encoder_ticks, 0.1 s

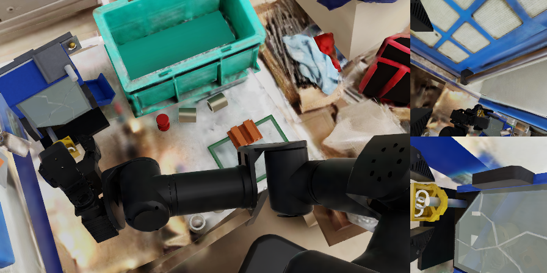R joints -27 -9 36 -84 -52 21 -70, 606 -139 41, 73 -35 -59, -44 -90 -1, 70. L joints 136 39 -171 -117 -164 69 47, 265 227 540, 56 -11 -82, -18 -98 1, 108. Camera 178 19 1032, 16 -31 -94, -88 -47 0
1741,1951,2460,1092,1453,2291,1257,70,3590,2488,107,711,181,2832,2578,108

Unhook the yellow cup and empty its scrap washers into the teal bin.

1734,1948,2467,1099,1448,2290,1258,30,3590,2488,107,711,181,2832,2578,108
